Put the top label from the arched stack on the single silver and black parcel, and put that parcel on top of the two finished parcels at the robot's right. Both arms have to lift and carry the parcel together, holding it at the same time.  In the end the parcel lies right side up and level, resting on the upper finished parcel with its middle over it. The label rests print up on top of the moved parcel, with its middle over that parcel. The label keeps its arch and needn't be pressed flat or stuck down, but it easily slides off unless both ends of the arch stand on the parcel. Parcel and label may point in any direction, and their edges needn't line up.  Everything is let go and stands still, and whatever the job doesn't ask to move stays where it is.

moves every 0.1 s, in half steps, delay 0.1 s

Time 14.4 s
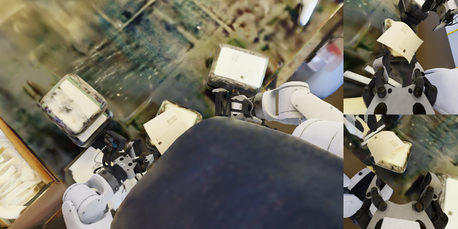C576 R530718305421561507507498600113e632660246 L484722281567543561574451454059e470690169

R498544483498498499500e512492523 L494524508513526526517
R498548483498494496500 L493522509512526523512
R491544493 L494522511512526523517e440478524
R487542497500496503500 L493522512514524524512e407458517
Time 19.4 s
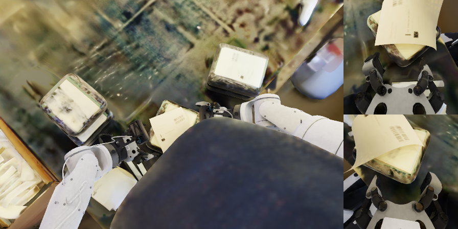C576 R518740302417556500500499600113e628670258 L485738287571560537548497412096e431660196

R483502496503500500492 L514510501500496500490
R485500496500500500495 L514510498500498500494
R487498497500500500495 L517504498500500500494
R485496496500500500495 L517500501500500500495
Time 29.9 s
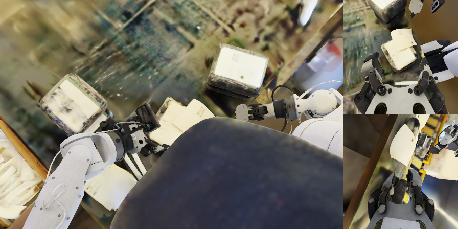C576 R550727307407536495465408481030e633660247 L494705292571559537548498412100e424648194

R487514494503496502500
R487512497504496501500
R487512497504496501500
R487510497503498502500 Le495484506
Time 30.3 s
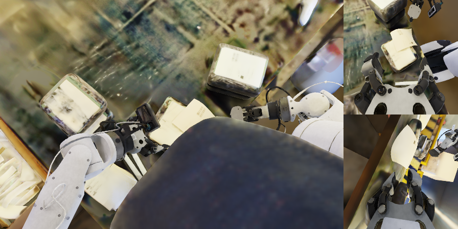C576 R548730306407535493467409477030e633661250 L494705291571559537548498412100e424648194

R488510498503498502500e505500517 Le495482506
R488510498503498502500e507496521
R491510495504496501500
R491510495
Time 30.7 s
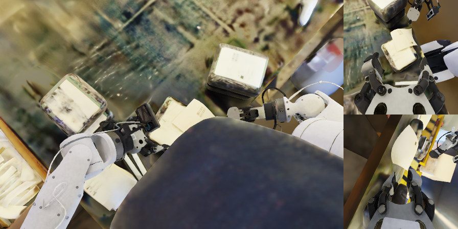C576 R546732305406534493469409473030e633662252 L493705292571559538548498412100e423646195

R493506499
R496504499
Re504496508
Re505496509
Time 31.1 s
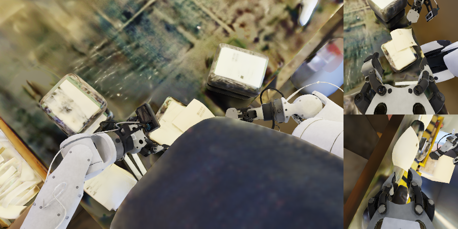C576 R545732306406534493469409473030e632662253 L494705291571559537548498412100e423646195

hold
hold
hold
R484506498503500502500
R471512498506502505500
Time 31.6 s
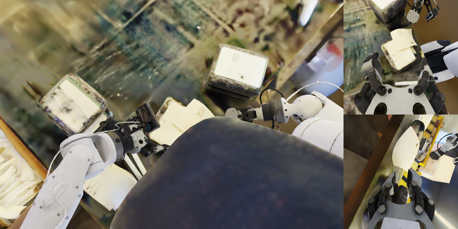C576 R544733305406534493469409472030e632663253 L494705291571559537548498412100e423646195

R476508498505502504500
R479506501e498506512
R476506501502500501500e500504516
R478506498
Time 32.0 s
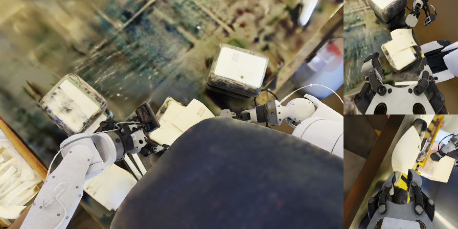C576 R539735305405532494471409470030e631665253 L494705291571559538548498412100e423646195

R484506500
R486504502
R487504500
R490502500e509492520
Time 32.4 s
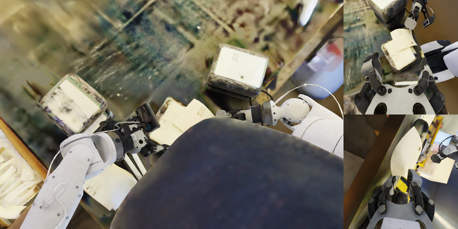C576 R536736305406532494471409470030e630666255 L494705291571559538548498412100e423646195

R489502501e510490526
R490506497
R488504498
R494502501
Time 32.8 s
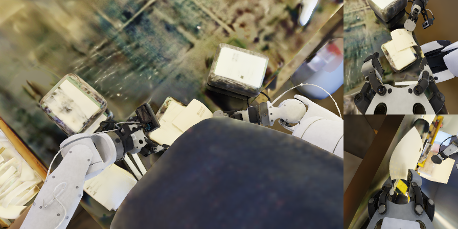C576 R534737305405532494471409470030e631666258 L494705291571559538548498412100e423646195

Re504494511
Re506494512
hold
hold
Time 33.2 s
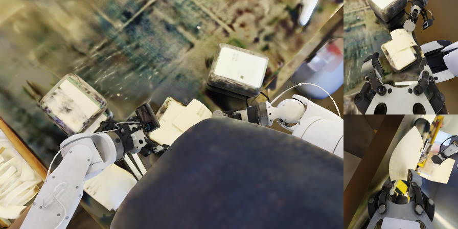C576 R534737305405532494471409470030e631666259 L494705291571559538548498412100e423646195

hold
R500492500498502512495
R500482500495502519495
R500482500497502520487
R500478500498500522490
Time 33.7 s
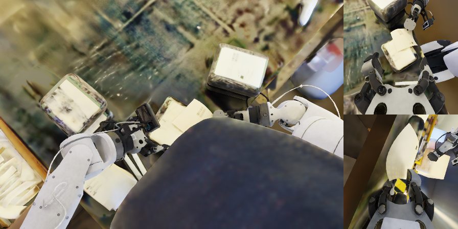C576 R534733305402521495482406472022e631667259 L494705291571559538548498412100e423646195

R502478501495500522486
R502478501495500522491
R500486500498500516487
R500492500500500510492
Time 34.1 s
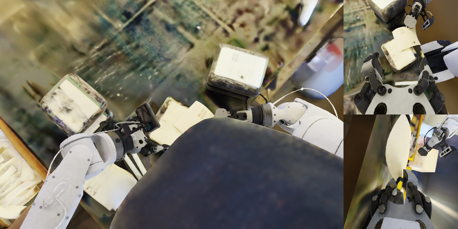C576 R534728305400505495496403474005e629669261 L494705291571559538548498412100e423646195

R500498500499500504495e492510491
Re493508489
hold
hold
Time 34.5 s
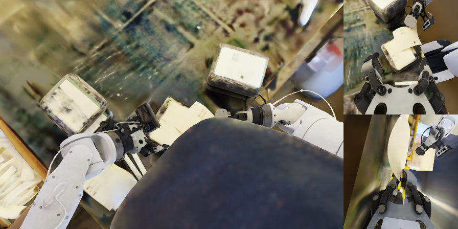C576 R534728304400503494499403474004e629669260 L494705291571559538548498412100e423646195

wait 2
R500484503
R502468501
R498452499
R495448496500502500497e509480466
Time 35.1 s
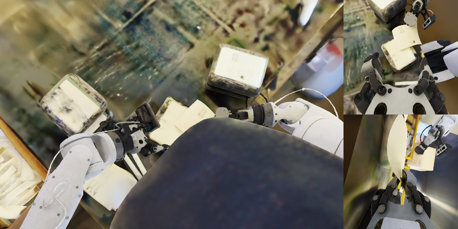C576 R534723305400504495497403475003e630667257 L494705291571559538548498412100e423646195

R485454493497512500498e496490438
R475464490496522502498
R470472489494526501498
R468478489494526501498
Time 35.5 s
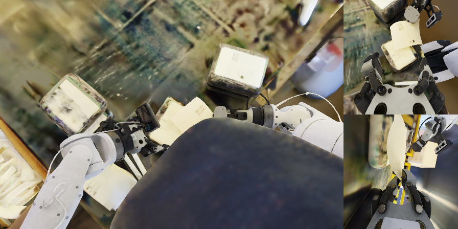C576 R530716304400506507493403478003e629665246 L494705291571559538548498412100e423646195

R469480488494526501498
R467482487494526501498
R467482487494524501498
R466484488493524502498
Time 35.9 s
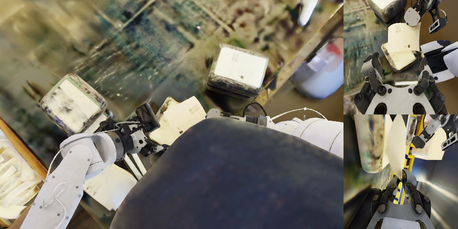C576 R524714302404508525487402483003e627663239 L494705291571559538548498412100e423646195

R468486492489522504498
R478496477498508499498e603436790
R475498470500508497498e549448862
R485502470502504494498e489458847
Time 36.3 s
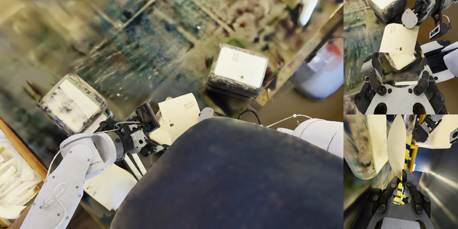C576 R518712304408506539489401490003e633659260 L494705291571559538548498412100e423646195

R496510473500508490498e451476779
R507514485503510487498e440488693
R505508491503510490498e453500603
R489498491500506497498
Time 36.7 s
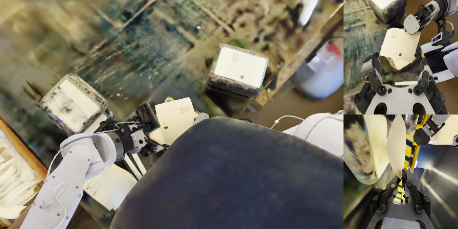C576 R517714301412511547483402491003e629658294 L494705291571559538548498412100e423646195

R483494492496508502498
R485496493496510502498
R485498493496508502498
R487498494496506502498
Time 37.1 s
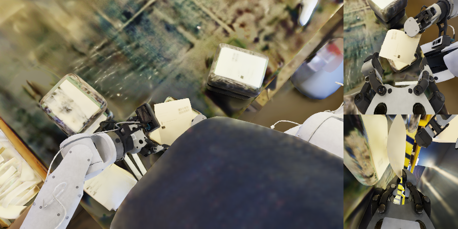C576 R514713300415512552482402493003e626661296 L494705291571559538548498412100e423646195

R494498495
R497496495
R498498496
R498498496
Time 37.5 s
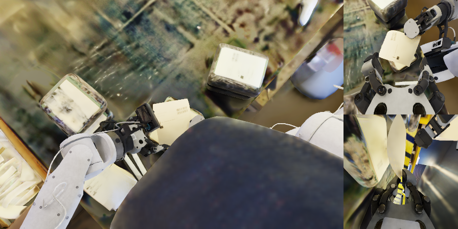C576 R513713299416512553483402495002e625664295 L494705291571559538548498412100e423646195

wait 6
R500516497500506500498
R501528496500510500498
R497522495502506501498
R495518496502504501498
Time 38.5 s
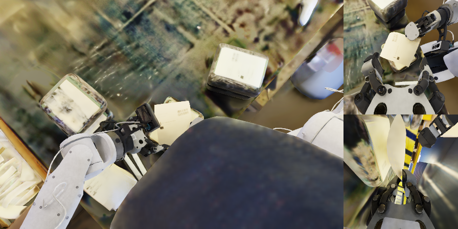C576 R514717299419512557483402496002e622667295 L494705291571559538548498412100e423646195

R496518499500504500498
R498516499
R501514498500504500498
R501514498
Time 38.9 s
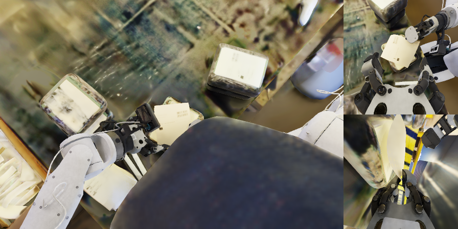C576 R514720298420512559482402497002e620670296 L494705291571559538548498412100e423646195

R498508499
R499508502
R500510503
R500510500
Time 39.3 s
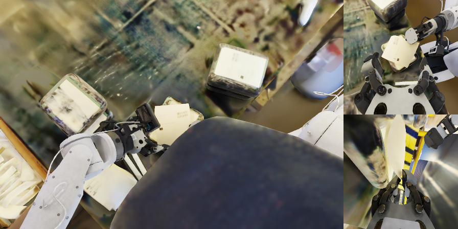C576 R513722298421512560483402497002e619671295 L494705291571559538548498412100e423646195

R500506500501502498516
R500504500501502498516e492504507
R500502500500500500512e494502508
hold
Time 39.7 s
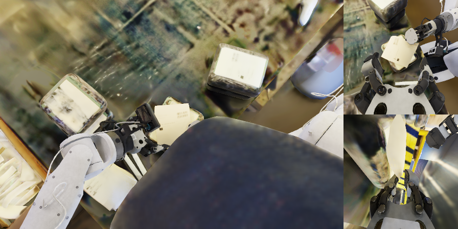C576 R513723298421512560483402497017e618672295 L494705291571559538548498412100e423646195

hold
hold
hold
hold
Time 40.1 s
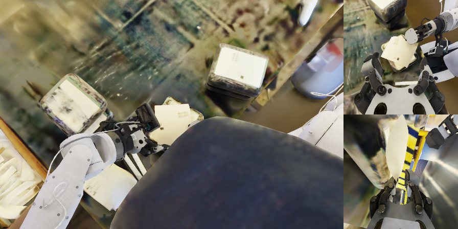C576 R513723298421512560482402497017e618672296 L494705291571559538548498412100e423646195

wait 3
R502504501
R502510501
R510508498
R517502495
R525502494498500499508
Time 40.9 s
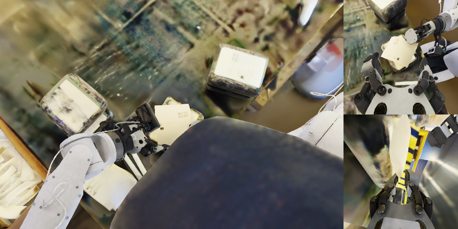C576 R515724298421512560482402497017e617671297 L494705291571559538548498412100e423646195

R525502494500500497508
R522500495498500496505
R511498496
R511498499498500499505
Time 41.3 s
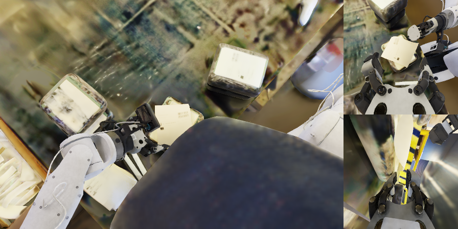C576 R519724298421514560480402498024e617669300 L494705291571559538548498412100e423646195

R512500497498500499505
R515502494
R515502494497500498500
R511500496e517488491
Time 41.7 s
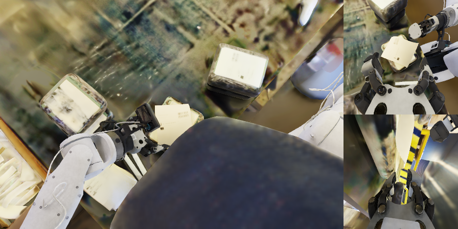C576 R522725297422516560479402499029e617668301 L494705291571559538548498412100e423646195

R510498498e518490487
R508500499
Re509496492
Re510496490
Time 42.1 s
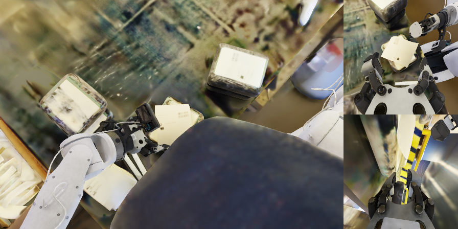C576 R523725297422517560479402499029e618667301 L494705291571559538548498412100e423646195

Re509498492
Re509498492
Re509498492
R505500497489500501505
R512502497478502503505
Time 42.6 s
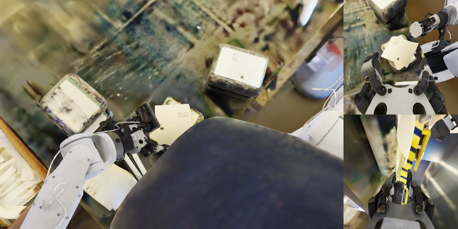C576 R523725297422518560479402503030e619666302 L494705291571559538548498412100e423646195

R520502498469502503509
R524502496465502505507
R525500497463504504510
R525502497462504503507e517456517
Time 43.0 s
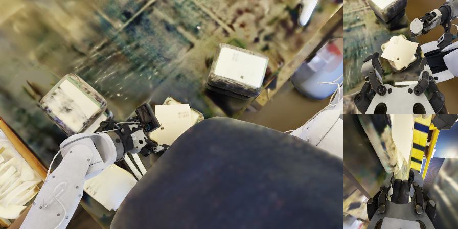C576 R528726296422530556484405528041e621659305 L494705291571559538548498412100e423646195

R522500497463502504510e515454517 L494512498e498492503
R524502502463504504507 L487522497e499494502
R517504504463504504511 L475538496
R512504504465502505508 L473544496
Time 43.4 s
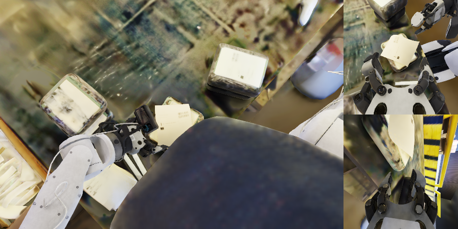C576 R532727296423542547488417554053e623650309 L491708291571559538548498412100e423646195

R504506511465504505513 L472552493
R500510516463504504510 L472552493
R495508516465504505514 L475552493
R492508519465504505509 L477550494
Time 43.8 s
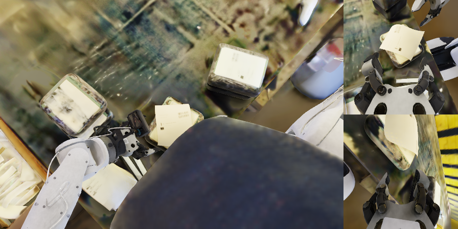C576 R532730297422551536493435576069e622642314 L485718290571559538548498412100e424649195

R491510518464502507514 L479550494e506506512
R490508522467504507510 L481548495e506502518
R493510522466504504514 L485548496498502503500
R491510521465504505509 L488544498
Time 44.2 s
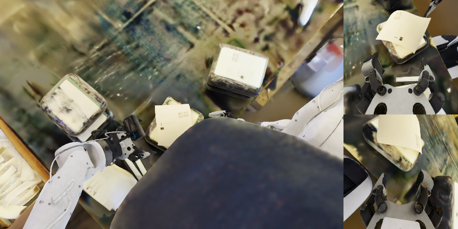C576 R530732299421557522497460592086e622636316 L482727290571559537548498412100e426651197

R491512524467504507514 L497542498
R491512524467504507510 L502540497
R485516522471504505513 L508536499
R479518519476504504508 L508532499
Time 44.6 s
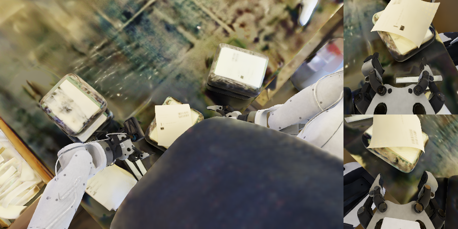C576 R528735302419558510501485599102e621634317 L482735289571560537548498412100e428653200

R480514512483502505505 L506524499e505498517
R483512509490502502506 L503516500e502492517
R483512505494502501505 L500510500
R485510503494500501500 L500508500
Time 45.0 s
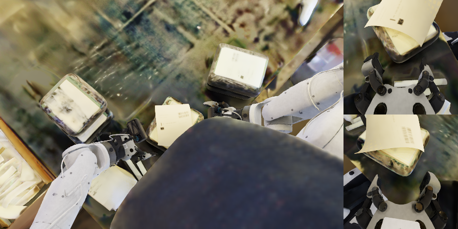C576 R525738303418557506503494600111e621637317 L483738289571560537547497412100e429654202

R489508501 L500506500
R489508504497502500500 L501508498
R489510501494502501500 L503508500
R489510501 L503508500
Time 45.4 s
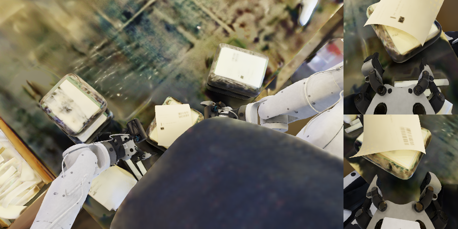C576 R523740303418557504503497600111e620639317 L483739290571560537548497412100e429654203

R492506504497500500500 L501506498e500492513
R494502501 L501506498e500490510
hold
hold
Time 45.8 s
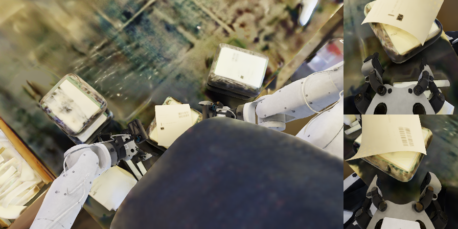C576 R522740304418557503503499600111e620641316 L483740289571560537547497412100e430654204

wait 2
R491508498 L507504503
R483512496 L516510505
R478508495499500502496 L523510503500500500495
R478504495 L523508500500500500495
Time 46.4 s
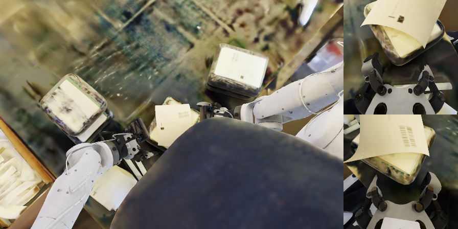C576 R519742303418557503503499600110e620643316 L485741291571560537548498412099e431654205

R480502497500500500493 L523504500498502499492
R481498495500500500494 L523500500498502499495
R488498496 L514502501
R488498493499500502495 L518502499
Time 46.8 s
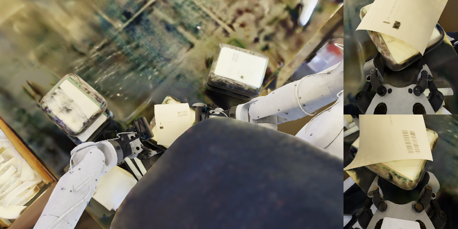C576 R516742303418557504504498600105e619646316 L487741291571560537548498412093e431655206

R485498493499498502495 L522500497
R483496492 L525500497
R482496488499500502504 L531498497500502497494
R500500500500500500500 L500500500500500500500
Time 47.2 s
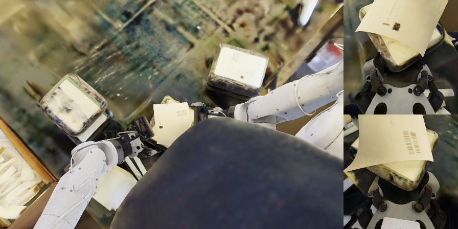C576 R516743304418558505504497600104e619646316 L487742292570561538549499413093e431655206

R500500500 L500500500
R498498499 L500500500500500500514
L504500498
L506500499500500500496
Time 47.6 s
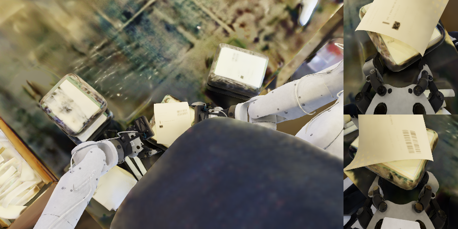C576 R516742304418557504503498600101e619645316 L487742292570561538549499413104e431655206

L504500498500500500489
L504500498500500500492
L504500498500502500495
L504500498
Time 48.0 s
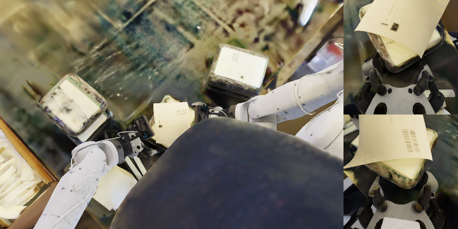C576 R516742304418558504504498600100e619645316 L487742292569561538549499413097e431655206

L504500498
L504500498500500500507
hold
hold
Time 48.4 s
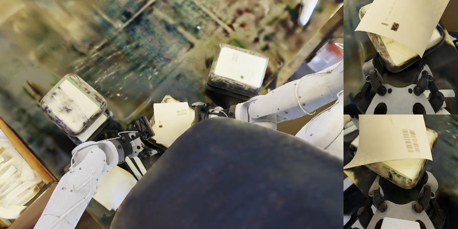C576 R516742304418558504503498600100e619645316 L487742292569561538549499413097e431655206

hold
hold
R497496498501500498505 L507498501498500499514
R493496497 L512496502
R490496497 L512494502501502498496
